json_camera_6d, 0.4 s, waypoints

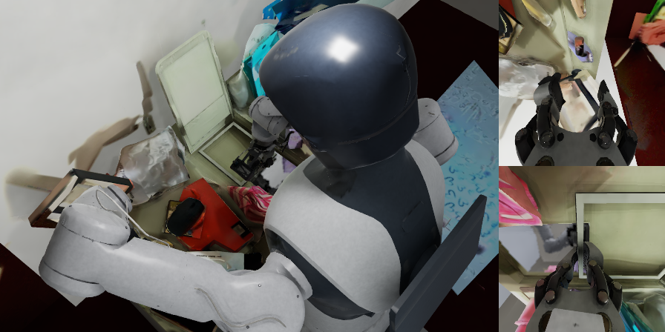R 27 7 1507, -12 62 77, -73 -58 36, 9. L -355 177 1218, -20 34 92, -69 62 -38, 59. Camera 1319, 0 -52 -86
{"right": {"position": [0.027, 0.007, 1.507], "rotation": [-0.670, 0.525, -0.524, -0.733, -0.580, 0.356], "gripper": 0.009}, "left": {"position": [-0.355, 0.177, 1.218], "rotation": [0.700, 0.706, -0.108, -0.686, 0.623, -0.376], "gripper": 0.059}}

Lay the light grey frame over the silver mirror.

{"right": {"position": [0.030, -0.003, 1.500], "rotation": [-0.669, 0.526, -0.524, -0.733, -0.584, 0.349], "gripper": 0.000}, "left": {"position": [-0.355, 0.177, 1.218], "rotation": [0.700, 0.706, -0.109, -0.686, 0.623, -0.376], "gripper": 0.060}}
